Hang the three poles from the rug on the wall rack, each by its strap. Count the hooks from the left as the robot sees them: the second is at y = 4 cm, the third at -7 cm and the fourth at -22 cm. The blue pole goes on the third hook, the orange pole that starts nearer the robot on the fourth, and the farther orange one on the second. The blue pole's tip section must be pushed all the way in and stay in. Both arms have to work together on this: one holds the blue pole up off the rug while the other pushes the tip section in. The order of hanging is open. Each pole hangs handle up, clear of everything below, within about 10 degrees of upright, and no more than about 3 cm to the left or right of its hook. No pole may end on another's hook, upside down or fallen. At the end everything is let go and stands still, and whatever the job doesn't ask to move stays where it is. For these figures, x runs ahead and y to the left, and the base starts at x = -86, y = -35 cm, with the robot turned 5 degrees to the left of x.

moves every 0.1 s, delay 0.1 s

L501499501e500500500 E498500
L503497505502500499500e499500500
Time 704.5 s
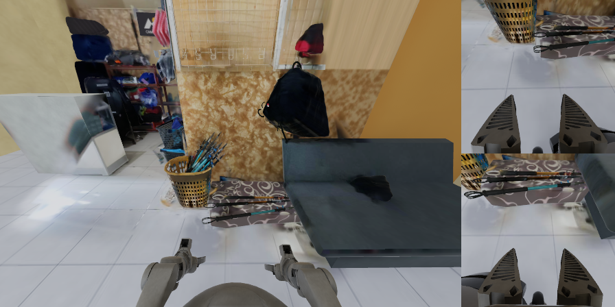C527 R565713348501588548600500499119e554605232 L453707354501585552600499500119e440605234 E500527

L506494511504499497500e498500499
L507490516506498496500e497499499
L508487519507497495500e496499499
L508484522508496494500e495499499
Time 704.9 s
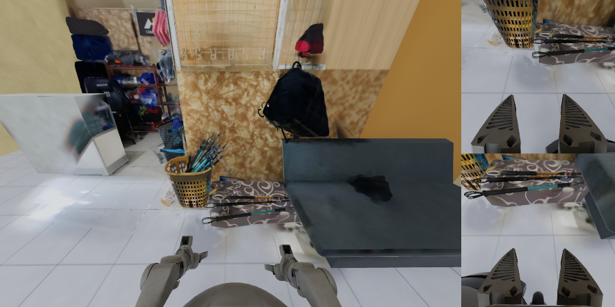C527 R565713348501588548600500499119e554605232 L456704360504581558600494502119e440605234 E500527

L508480525509495493500e494499499
L506476527511493492500e494499499
L502473528511492491500e493499499
L497471528511490490500e492498499
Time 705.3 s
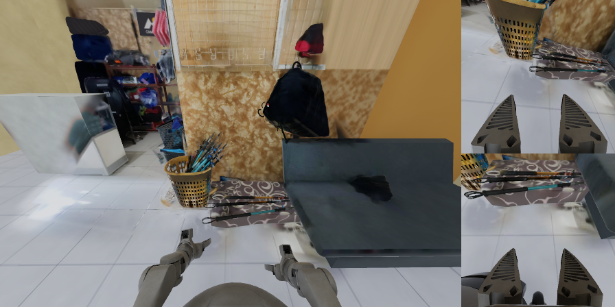C527 R565713348501588548600500499119e554605232 L460694371507572569598482509119e437605234 E500527

L491468528511487489500e492498499
L484468525511485488500e491498499
L476470521510484488500e491498499
L468474516509481487500e490497499
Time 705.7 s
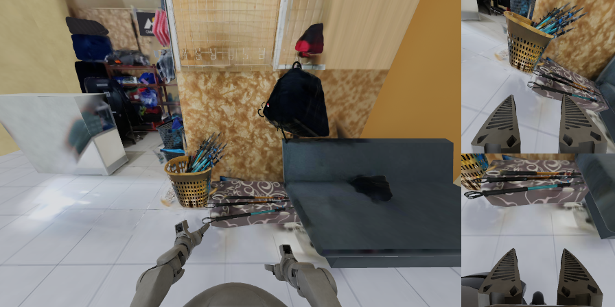C527 R565713348501588548600500499119e554605232 L456681382504559581590462523119e434604234 E500527

L461479511507479485500e490497499
L452486504505477485500e490497499
L447494497503476485500e490497499
L444503489501475484500e490497499
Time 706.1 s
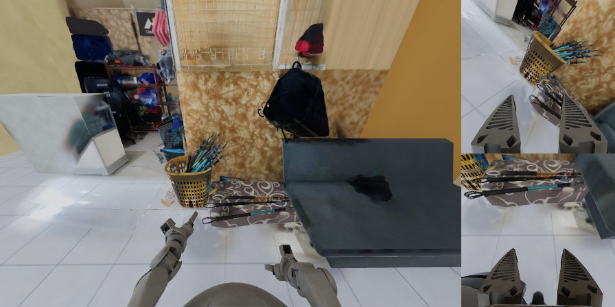C527 R565713348501588548600500499119e554605232 L440673387490552585568441544119e430603233 E500527

L442512481499474483500e490497499
L444522472497473483500e490496499
L447530463494472483500e490496500
L451537454492472483500e490496500
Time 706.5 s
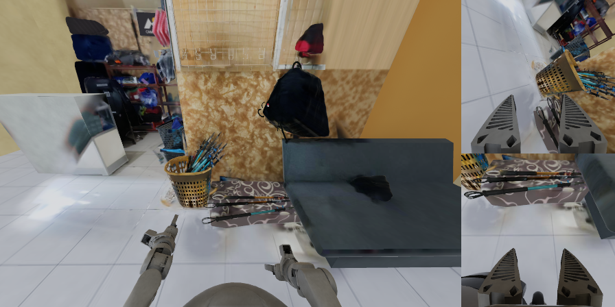C527 R565713348501588548600500499119e554605232 L417679378473559576529430565119e426602233 E500527

L459542447491473483500e490496499
L468546440489474483500e490496499
L476547436488475483500e491496499
L486546433488476483500e491496499
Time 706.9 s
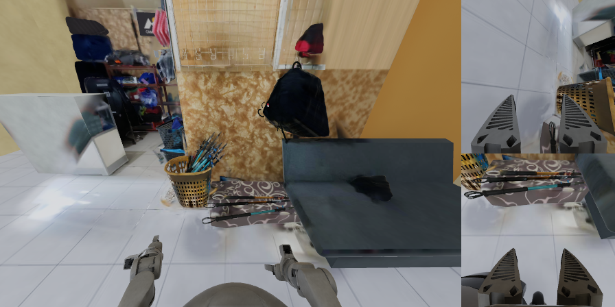C527 R565713348501588548600500499119e554605232 L403697356465577554483439577119e423600233 E500527

L495543431487477484500e491496500
L502539430486478485500e492496501
L508534433486479486500e493497501
L514528436486481486500e494497500
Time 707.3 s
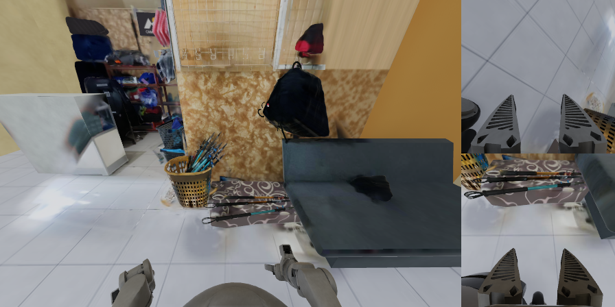C527 R565713348501588548600500499119e554605232 L403715328473592527445462574119e419599233 E500527

L518522442487484487500e494497500
L519516449489486489500e494497500
L519513454490487491500e495497499
L518509461491489492500e496498500
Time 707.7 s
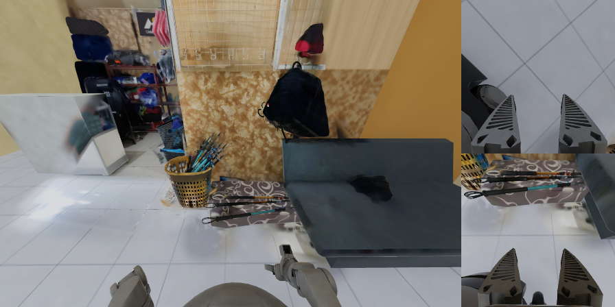C527 R565713348501588548600500499119e554605232 L411723305487599505424487564119e417597233 E500527

L515506469493492493500e497498500
L511503477495494495500e498499499
L505502485496496498500e499499500
L502501494e500500501
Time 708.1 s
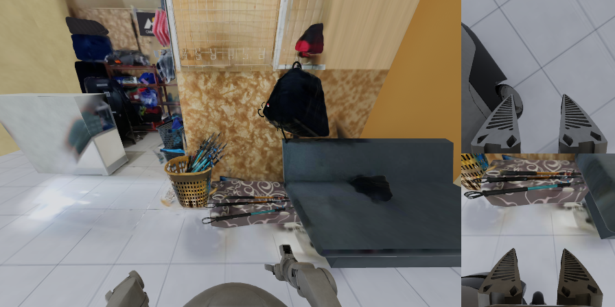C527 R565713348501588548600500499119e554605232 L417726294496600495417499556119e416597233 E500527

hold
hold
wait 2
R496495509502498500500e501500502
R484479535508493498500e502501507
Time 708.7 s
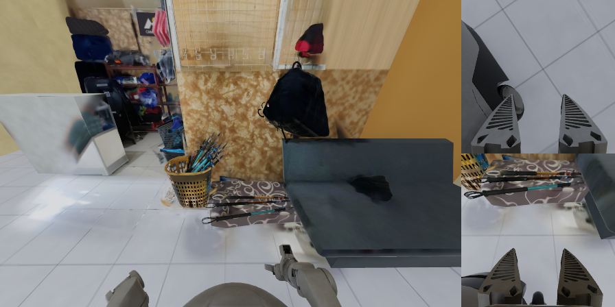C527 R565712348500587549600500500119e554605233 L417726293496600494416500555119e416597234 E500527

R465457567516485496500e505502514
R443433591523477495500e508503521
R422412598528470493500e511503526
R400397590532464491500e513502530
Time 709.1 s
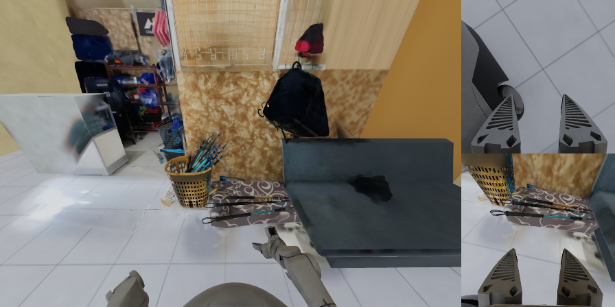C527 R545692376490573567596491525119e556606238 L417726293496600494416500555119e416597234 E500527

R438435550520477494500e509501519
R429436533519475492500e511500521
R387421520526461486500e515499528
R368416500530453484500e519497533
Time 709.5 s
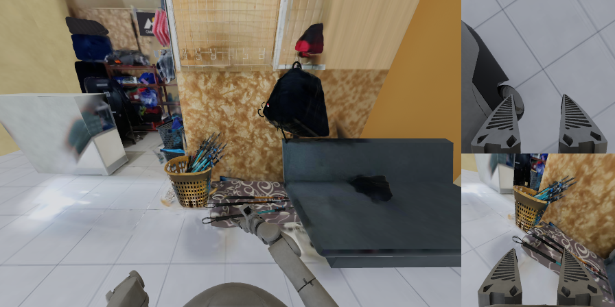C527 R508661396463550578575466557119e560606247 L417726293496600494416500555119e416597234 E500527

R382442471527454481500e520496532
R403470451523457479500e520494530
R429493443519462479500e519494527
R455509446515468480500e517494522
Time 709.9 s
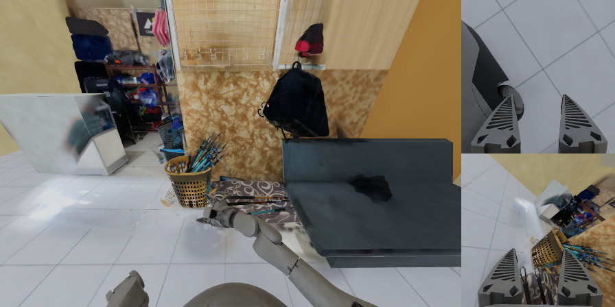C527 R460642381429540558516430569119e567604259 L417726293496600494416500555119e416597234 E500527

R475516457511476484500e513494517
R489512476507487490500e509496510
R498506492503495496500e504498504
hold
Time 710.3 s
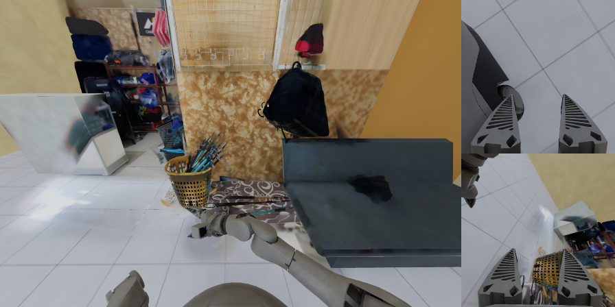C527 R450647366423548542483421559119e572603265 L417726293496600494416500555119e416597234 E500527

hold
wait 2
B505501495
B510501491
B515502486
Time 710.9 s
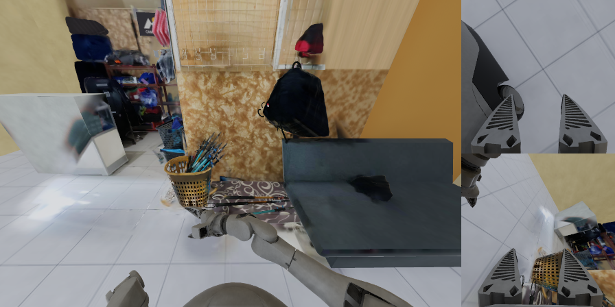C527 R450647366423548541482421559119e572602265 L417726293496600494416500555119e416597234 E500527

B519502485
B521503484
B522503484
B522504484
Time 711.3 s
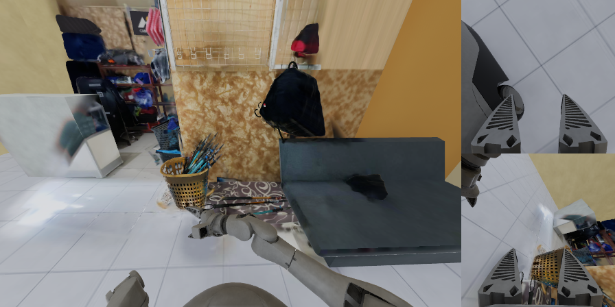C527 R445657365423548542483421559119e566612263 L412736293496600494417500555119e410607233 E500527

B522504483
B522504483
B522505483
B522505484
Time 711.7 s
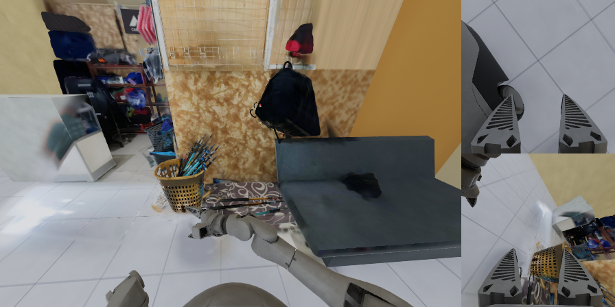C528 R448655364423548542482421559119e570610263 L415734291496600494417500555119e414605232 E500527

B522505484
B522504484
B522504484
B522504483
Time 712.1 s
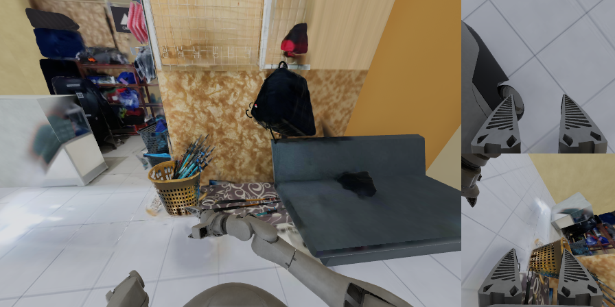C528 R449654368423548542483421559119e571610266 L416733296496600494417500555119e415604236 E500527

B522504483
B522504483
B521504484
B521505484
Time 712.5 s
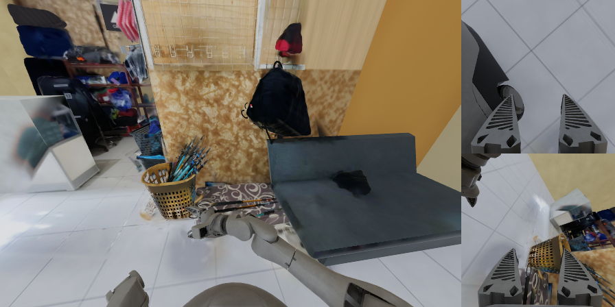C528 R447656364423548541482421559119e569611264 L414735292496600494416500555119e413606233 E500527

B521504484
B522504484
B522504483
B522504483
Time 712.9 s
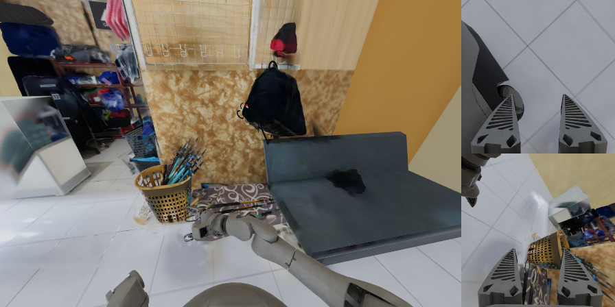C527 R449652365422548541482421559119e572608265 L416731292496600494416500554119e416602233 E500527

B522504483
B522504484
B522504484
B522503484
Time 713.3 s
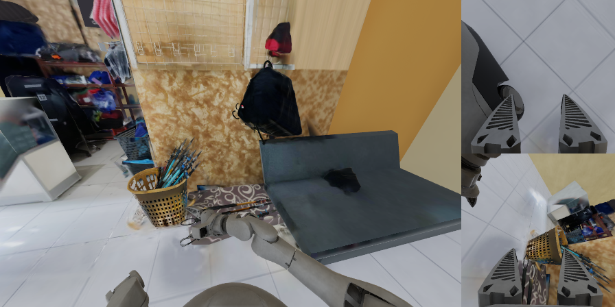C527 R449655365423548542483421559119e570611263 L416734293496600494417500556119e414605233 E500527

B522503483
B522503483
B522502483
B522502484
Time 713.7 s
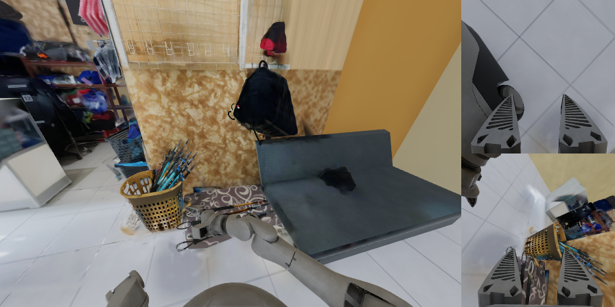C527 R450653369423548541482421559119e572608268 L417732296496600494416500555119e416603237 E500527

B522501484
B522501484
B522501483
B523501483
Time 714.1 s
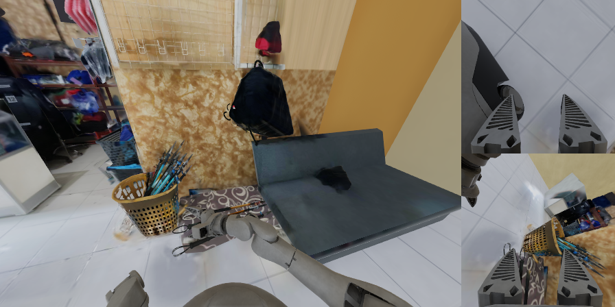C528 R447654367423548542482421559119e569609266 L414733295496600494417500555119e413604235 E500527

B523501484
B523501484
B523501484
B522501484
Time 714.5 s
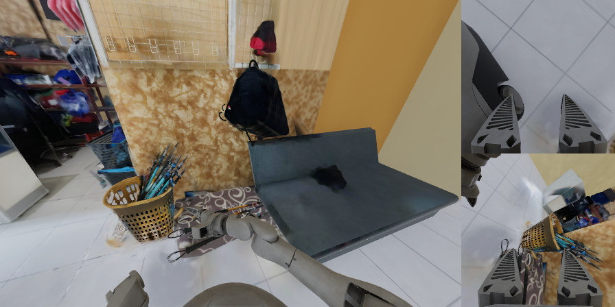C527 R448656368423548542483421559119e569612266 L414735296496600494417500556119e412606237 E500527

B522501483
B522501483
B523501483
B523501484
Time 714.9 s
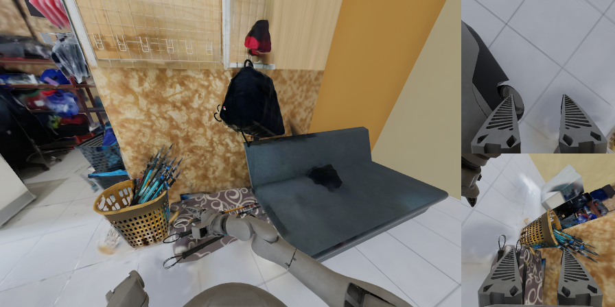C527 R448652368423548542483421559119e570608266 L415731296496600494417500556119e413602237 E500527

B523501484
B523501484
B522501483
B522501483
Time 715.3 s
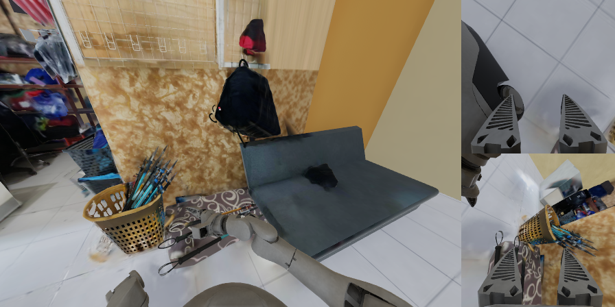C527 R453654364423548542483421559119e575610263 L420733292496600494417500555119e419604233 E500527

B522501483
B523501484
B523502484
B523502484
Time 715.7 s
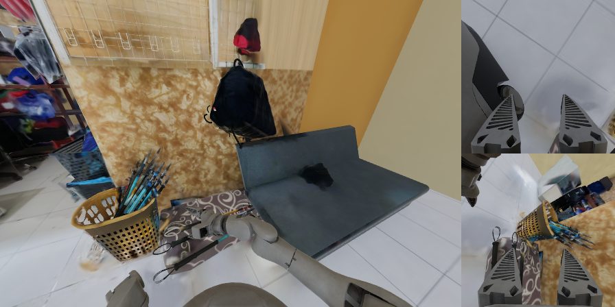C527 R451650367423548541482421559119e573606266 L418729295496600494416500555119e417600235 E500527

B523502484
B523501483
B522501483
B522501483
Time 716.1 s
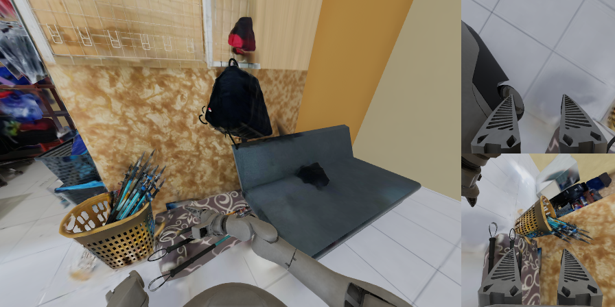C528 R448656365424548543484421559119e568612262 L414735294496600494418500557119e411607234 E500527

B522501484
B523501484
B523501484
B523502484
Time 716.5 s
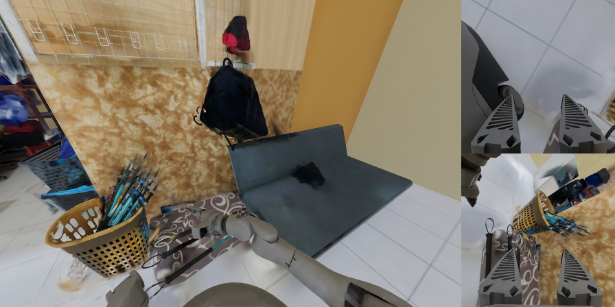C527 R446659365423548541482421559119e568614264 L413738293496600494416500555119e412609233 E500527

B523502483
B523502483
B523502484
B523501484
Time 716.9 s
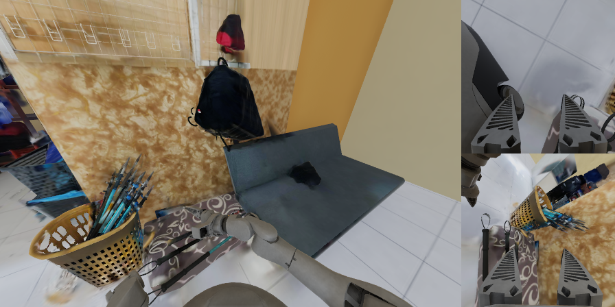C527 R447654366423548541482421559119e569610265 L414733294496600494416500555119e413604234 E500527

B523501484
B523501483
B522501483
B522502483
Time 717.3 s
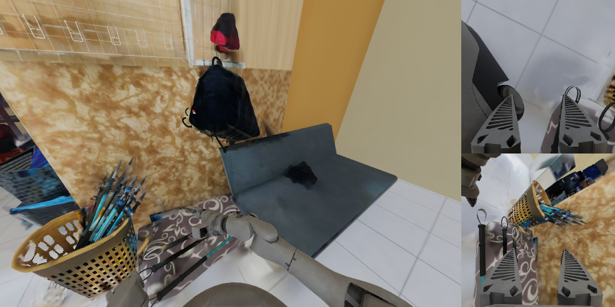C527 R450653365423548542483421559119e571608263 L416732293496600494417500556119e415603233 E500527

B522502483
B523502484
B523502484
B523502484
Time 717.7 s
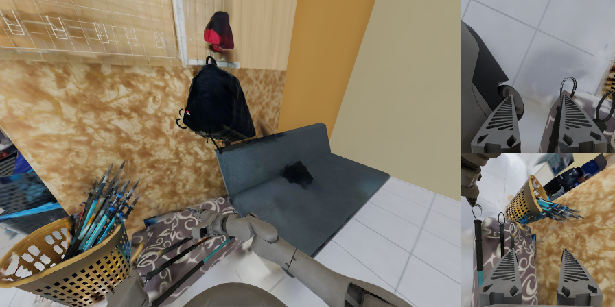C527 R449652363423548542482421559119e571608262 L416731291496600494417500555119e415602232 E500527

B523502484
B523502483
B523502483
B523502484
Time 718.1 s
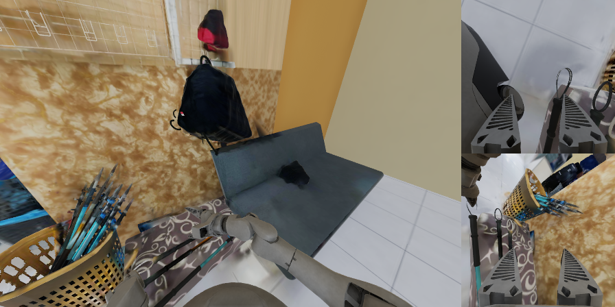C527 R447652372423548543483421559119e567607269 L413731300496600494417500556119e411602240 E500527

B523501484
B523501484
B523501483
B523502483
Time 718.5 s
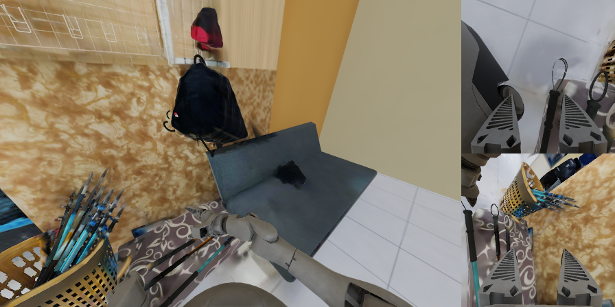C527 R448656367423548541482421559119e570611266 L415735294496600494416500555119e414606235 E500527

B523502483
B523502484
B523502484
B522502484
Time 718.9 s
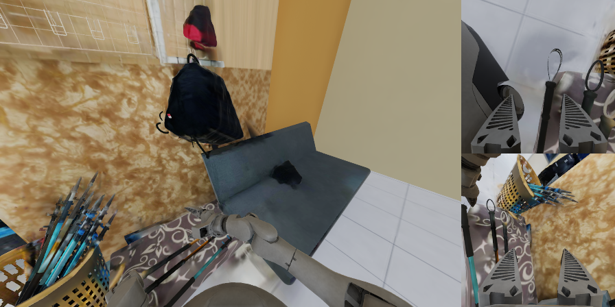C527 R449653364423548542482421559119e571608263 L416732292496600494417500555119e415603233 E500527

B522502484
B522502483
B523502483
B523502483
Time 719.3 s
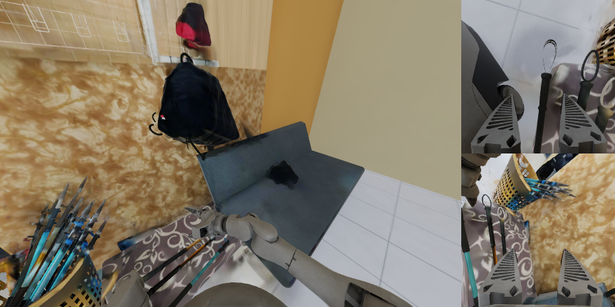C527 R451654363423548542483421559119e572609262 L418733291496600494417500555119e416604231 E500527

B523502484
B523502484
B523502484
B523502484
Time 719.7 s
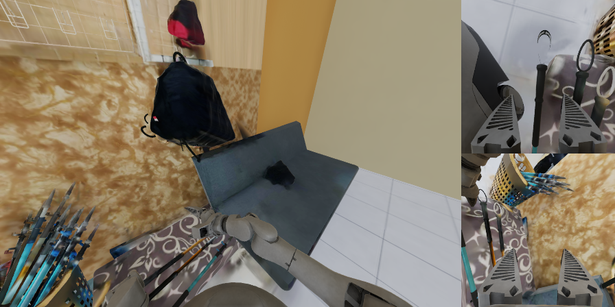C528 R448654367423548542483421559119e569609265 L415733295496600494417500556119e413604235 E500527

B523502484
B523502483
B523502483
B518502488
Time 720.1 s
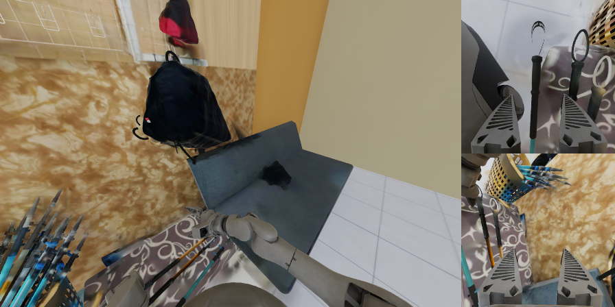C527 R449653367423548542483421559119e570609265 L415732294496600494417500556119e414603235 E500527

B513502493
B508501497
hold
hold
